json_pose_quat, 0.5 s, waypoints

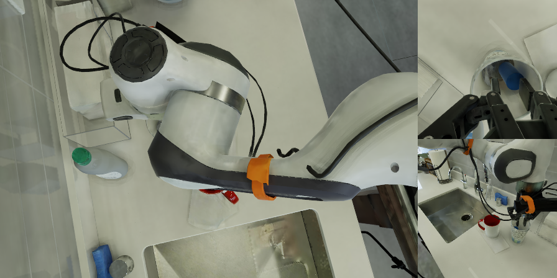R 580 -358 136, -1 -3 -100, -64 77 -2, 26. Camera 554 -162 889, -5 -17 -99, -96 28 0
{"arm": {"position": [0.580, -0.358, 0.136], "rotation": [0.011, 0.342, -0.940, 0.013], "gripper": 0.026}}

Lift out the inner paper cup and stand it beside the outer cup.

{"arm": {"position": [0.586, -0.354, 0.126], "rotation": [0.001, 0.352, -0.936, 0.002]}}
